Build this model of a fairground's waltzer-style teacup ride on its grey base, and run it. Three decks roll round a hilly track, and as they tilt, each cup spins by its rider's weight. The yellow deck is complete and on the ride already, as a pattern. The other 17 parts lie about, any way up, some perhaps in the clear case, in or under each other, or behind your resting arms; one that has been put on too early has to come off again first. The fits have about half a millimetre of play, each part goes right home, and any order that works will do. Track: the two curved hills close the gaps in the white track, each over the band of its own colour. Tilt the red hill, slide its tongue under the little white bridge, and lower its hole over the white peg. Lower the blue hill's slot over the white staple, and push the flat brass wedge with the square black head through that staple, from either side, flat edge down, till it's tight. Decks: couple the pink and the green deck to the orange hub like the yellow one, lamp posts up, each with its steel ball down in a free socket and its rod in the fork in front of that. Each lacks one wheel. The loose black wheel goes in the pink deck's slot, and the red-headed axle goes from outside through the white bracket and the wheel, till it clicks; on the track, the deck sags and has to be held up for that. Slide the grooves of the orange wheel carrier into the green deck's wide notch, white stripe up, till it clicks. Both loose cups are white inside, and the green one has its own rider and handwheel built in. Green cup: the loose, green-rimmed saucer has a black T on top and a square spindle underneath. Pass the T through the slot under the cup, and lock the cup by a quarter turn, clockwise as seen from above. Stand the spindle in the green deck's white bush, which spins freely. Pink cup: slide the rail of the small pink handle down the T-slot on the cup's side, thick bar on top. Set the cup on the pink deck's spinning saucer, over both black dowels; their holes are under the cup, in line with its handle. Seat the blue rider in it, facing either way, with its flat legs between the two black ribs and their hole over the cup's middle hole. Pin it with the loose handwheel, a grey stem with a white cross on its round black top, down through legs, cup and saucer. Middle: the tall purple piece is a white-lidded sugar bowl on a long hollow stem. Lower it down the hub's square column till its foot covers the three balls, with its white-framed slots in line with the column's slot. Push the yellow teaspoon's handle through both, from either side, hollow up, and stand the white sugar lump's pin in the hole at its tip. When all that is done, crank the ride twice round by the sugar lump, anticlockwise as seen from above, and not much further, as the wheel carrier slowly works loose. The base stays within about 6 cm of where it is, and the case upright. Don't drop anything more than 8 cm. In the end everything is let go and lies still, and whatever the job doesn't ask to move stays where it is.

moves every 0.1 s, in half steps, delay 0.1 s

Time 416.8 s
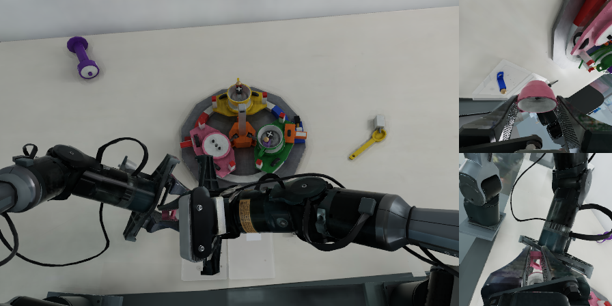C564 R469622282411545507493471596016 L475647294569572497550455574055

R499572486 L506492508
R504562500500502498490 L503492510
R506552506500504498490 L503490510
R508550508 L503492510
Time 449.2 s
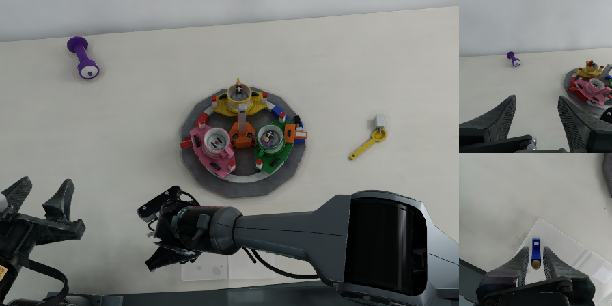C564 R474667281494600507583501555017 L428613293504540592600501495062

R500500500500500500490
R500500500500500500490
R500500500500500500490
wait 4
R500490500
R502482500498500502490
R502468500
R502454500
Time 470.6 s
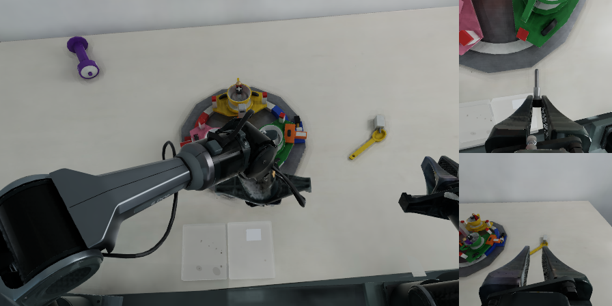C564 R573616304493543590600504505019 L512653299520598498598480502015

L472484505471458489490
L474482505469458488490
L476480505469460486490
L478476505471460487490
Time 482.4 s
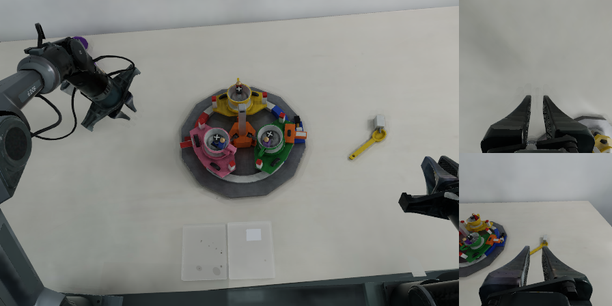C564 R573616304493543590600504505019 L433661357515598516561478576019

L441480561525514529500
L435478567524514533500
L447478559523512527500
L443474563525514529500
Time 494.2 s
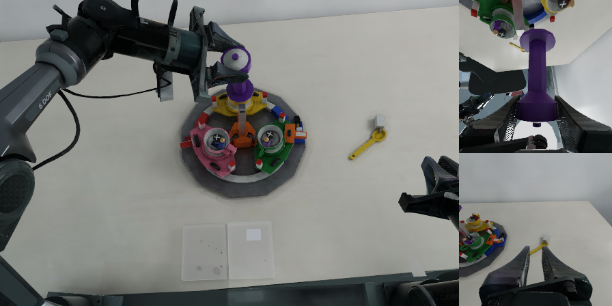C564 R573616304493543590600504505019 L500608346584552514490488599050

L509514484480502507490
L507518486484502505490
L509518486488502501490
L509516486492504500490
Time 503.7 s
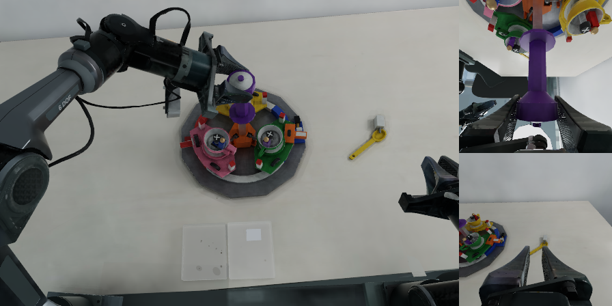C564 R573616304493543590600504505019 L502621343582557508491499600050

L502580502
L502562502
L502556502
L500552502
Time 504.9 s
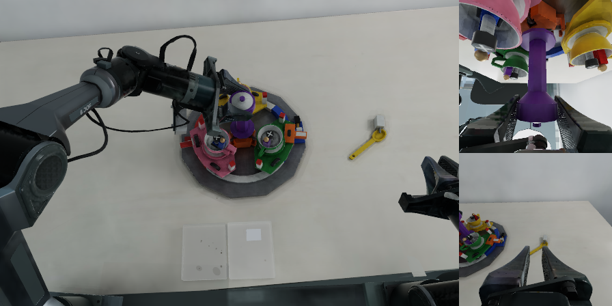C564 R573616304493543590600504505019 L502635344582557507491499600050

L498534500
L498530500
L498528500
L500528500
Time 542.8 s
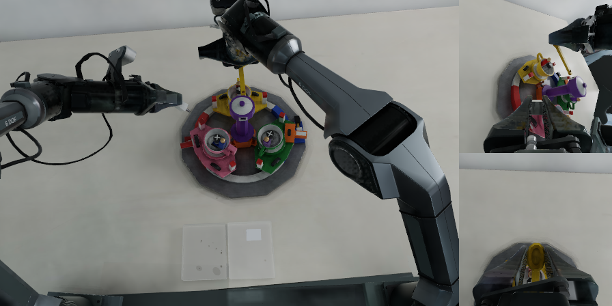C564 R498639376496588548600501508026 L467638349576555536565437458016

R490490498 L489508523518506505490
R494490500 L491508522516506505490
R498492500 L489508521518506505490
R500494500 L489508521516504505490
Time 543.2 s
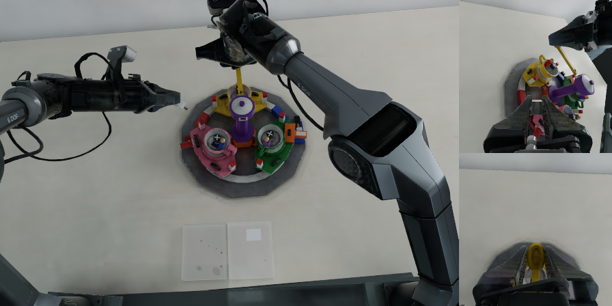C564 R497638376494587548600502509026 L466639351576554537565443449016

R500496500 L491506518512502503490
L493504514506500500490
L495502512
L495502512
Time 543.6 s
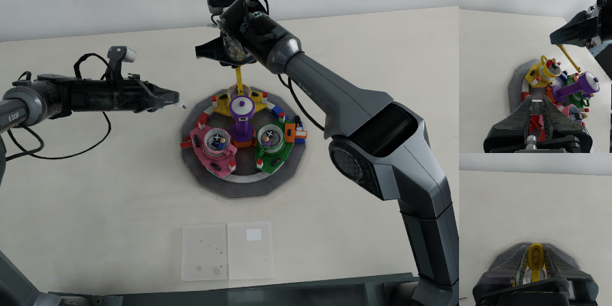C564 R497638376494587548600502509026 L465640352576554537565447445016

L498502510
L498500510
L498500508
L498500506
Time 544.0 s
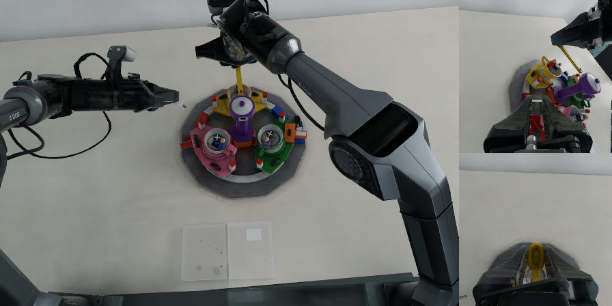C564 R497638376494587548600502509026 L465640353576553538565447445016

hold
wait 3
R500500496
R498502492
R498502490
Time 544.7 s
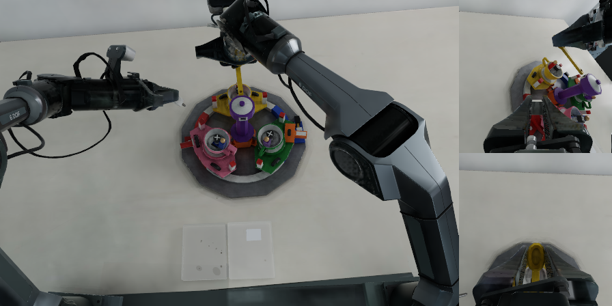C564 R497637375494587548600502510026 L465640353576553539565447445016

R498504492
R500504494
R502502494
R502502494
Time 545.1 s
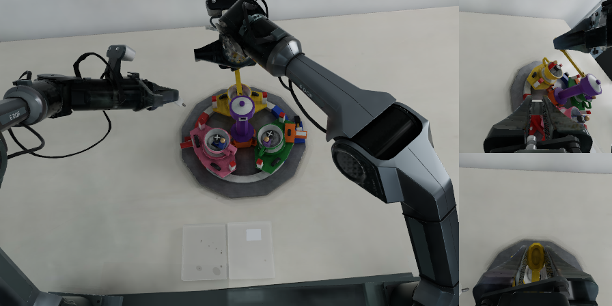C564 R496638374493587548599502510026 L465640353576553539565447445016

R502502496
hold
hold
hold
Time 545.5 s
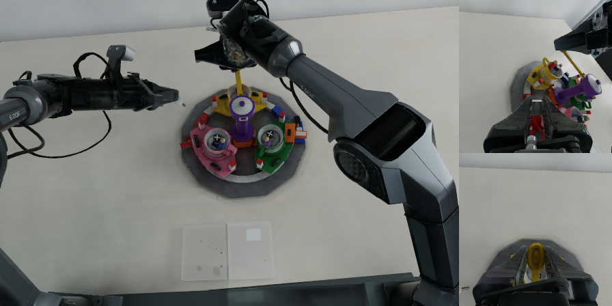C564 R496638373493587548599502510026 L465640353576553539565447445016

hold
hold
hold
hold
hold
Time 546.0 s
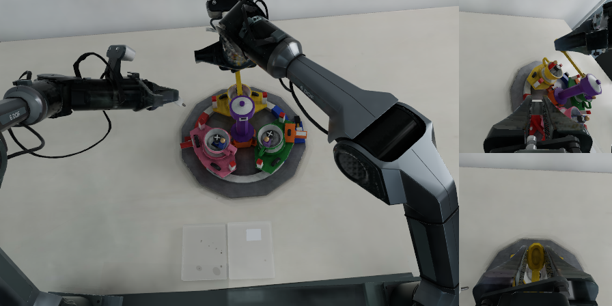C564 R496638373494587548599502510026 L465640353576553539565447445016

R502500494
R503500488
R502500490
R502500490
R503500488
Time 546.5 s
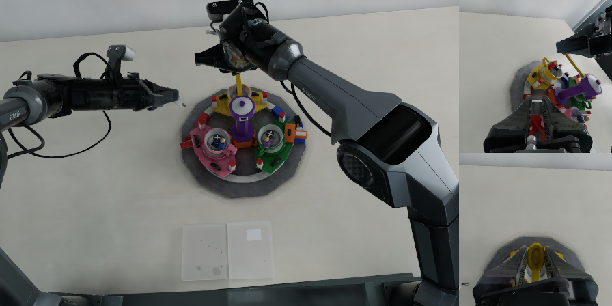C564 R497638371494587548600502510026 L465640353576553539565447445016

R500500490
R500500490
R500500490
R500500494
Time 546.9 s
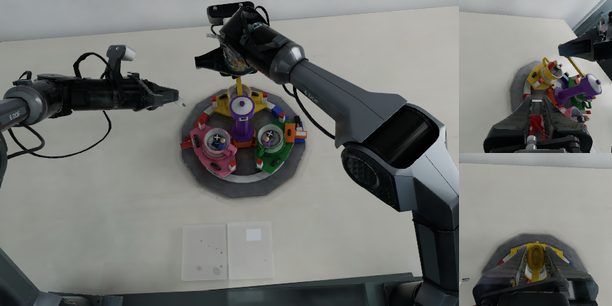C564 R497638369494587548600502510026 L465640353576553539565447445016

hold
hold
hold
R500500494
R501500488
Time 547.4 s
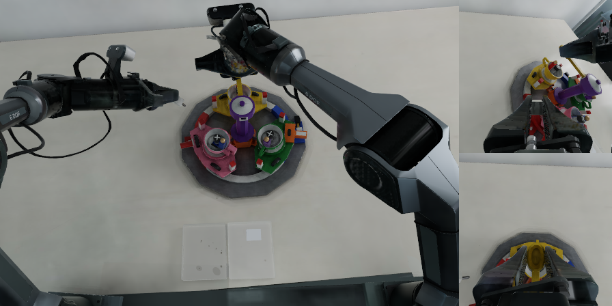C564 R497638368494587548600502510026 L465640353576553539565447445016

R501502482
R501502478
R501502470
R502502464
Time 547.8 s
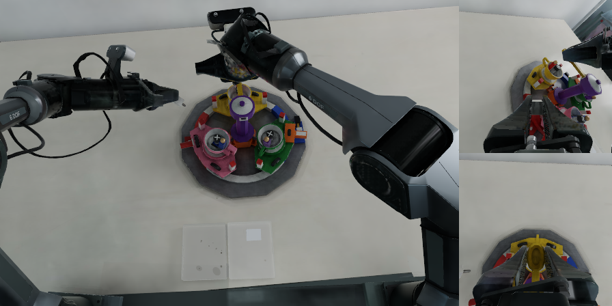C564 R497638365494587549600502510026 L465640353576553539565447445016

R503502474
R501502476
R501502478
R501502478
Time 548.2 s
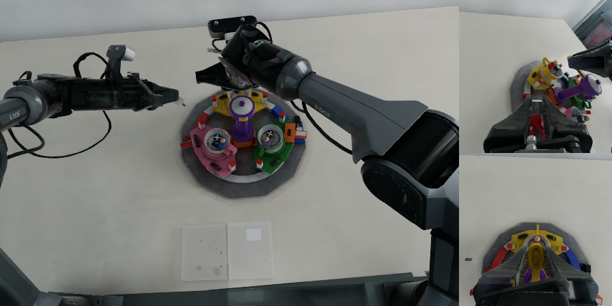C564 R498638360494587549600502510026 L465640353576553539565447445016

R501502484
R501502486
R501502486
R501502484
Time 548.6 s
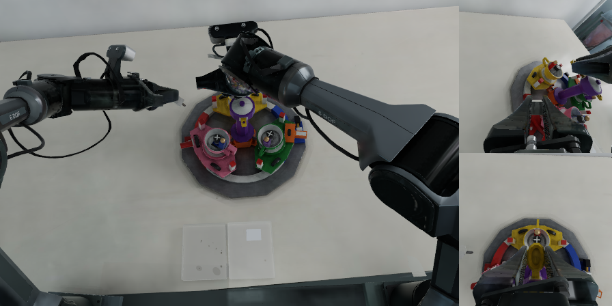C564 R498638357494587549600502509026 L465640353576553539565447445016

R501502486
R501502486
R500502492
R500502496
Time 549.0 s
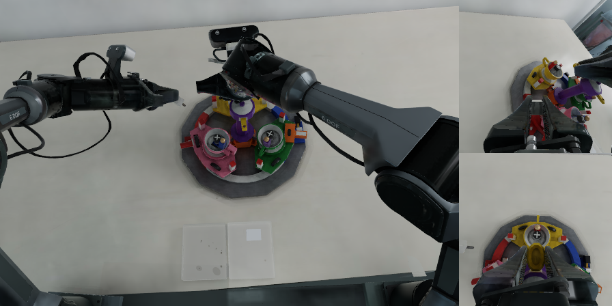C564 R498638355494587549600502509026 L465640353576553539565447445016

R500502496
R500502496
R500502494
R500502496
R500502496
R500502496
R500502496
R500502496
R500502496
R500502496
R500502496
R500502496498500500514
R500502496498500500507
hold
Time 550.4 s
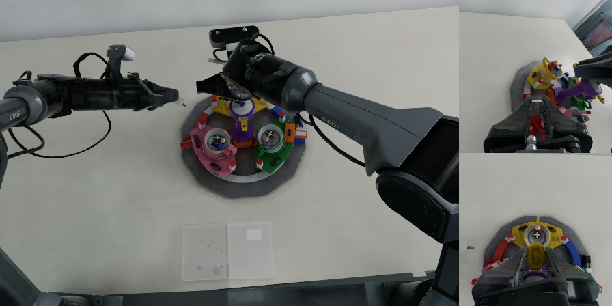C564 R498637355493587549600502510031 L465640353576553539565447445016

R504504504
R508504506
R506502506
R504502506
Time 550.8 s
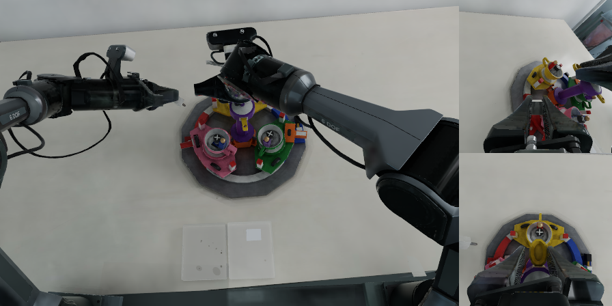C564 R497637354493587549599502510033 L465640353576553539565447445016

R504492504
R504480502502500502500
R506462494500500504500 L518488491498506504490
R507444486 L537474480496514508490
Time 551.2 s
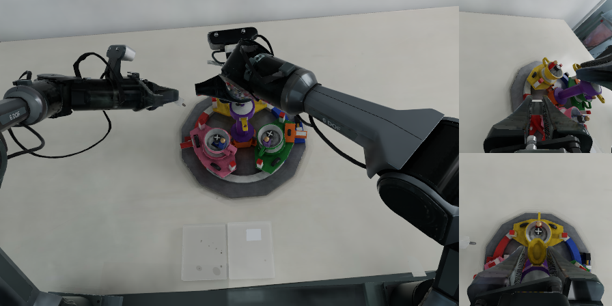C564 R498637353493587548599502510033 L465640353576553539565447445016

R524444467495502514500 L554464469493520514490
R536452452491502522500 L566456457495526520490
R541466450489502521500 L560460459495526518490
R541478448491504524500 L556470457497524520490
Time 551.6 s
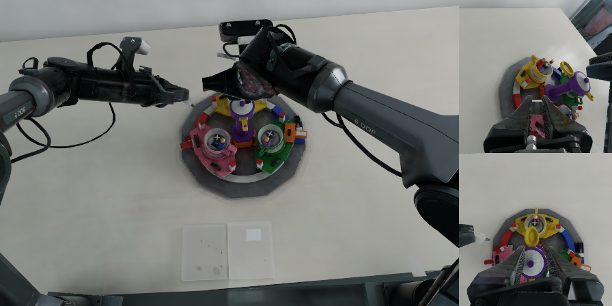C564 R503628347488589545599510509033 L472636350575559530563450440016

R539482442491504528500 L554476457497524522490
R539484440493504530500 L554480457499524524490
R539486440493506530500 L552478457501522526490
R537488438494506532500 L550476456503520528490
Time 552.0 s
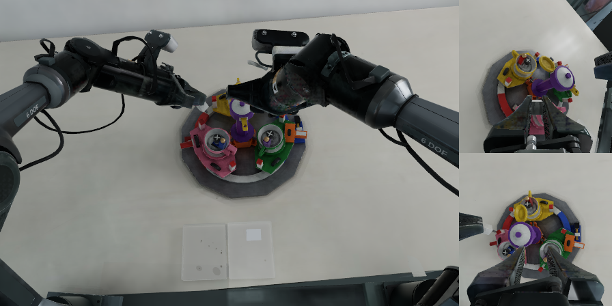C564 R511626336477589539597523504033 L481633344570568519560457433016

R535490440495508530500 L546476460505518528490
R537494440497510530500 L544472464509516528490
R537498440498512532500 L544468466511514529490
R535498446499512530500 L540468468513510527490
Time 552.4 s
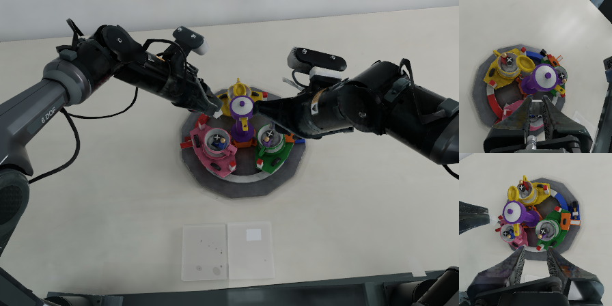C564 R518625324465587536592538498033 L489630339561578515559468426016

R530502451501512528500 L542462470519508527490
R526502459501512524500 L541458476523506525490
R522502469503512520500 L537460482523504523490
R517502479503510516500 L535474490523502517490
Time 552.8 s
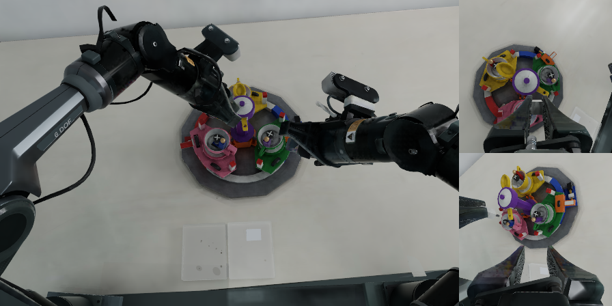C564 R524626314456582536586550490033 L497625334549585518557483420016

R513500487503508512500 L530488494523500513490
R510500493503506510500 L526496497522500509490
R506500496504506508500 L520496497520500505490
R504498502504504506500 L510502498512500503490
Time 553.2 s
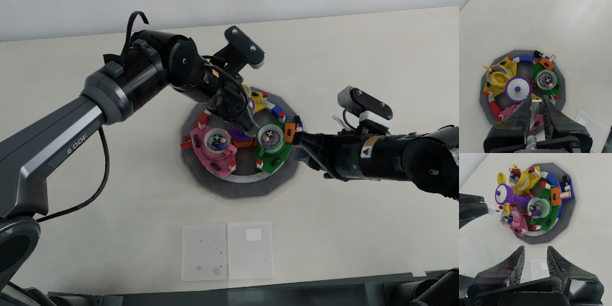C564 R527627310453579538582555487033 L502624332543587526557496418016

R500496506504502504500 L504506500508500502490
R500494508 L500510502
R500494508 L500514500
R500494508 L500516500
